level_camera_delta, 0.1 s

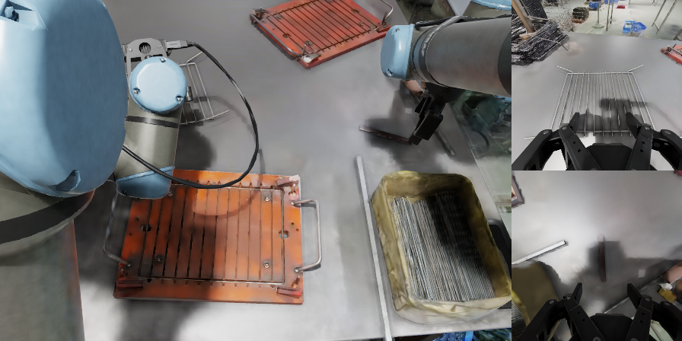R 384 647 589, -6 100 2, 36 0 93, 88. L -162 639 611, -20 75 63, 95 1 30, 88. Camera 695, 6 81 58, 100 -8 0

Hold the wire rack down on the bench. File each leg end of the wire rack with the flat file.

R500500500500500500496 L500500500500500500496
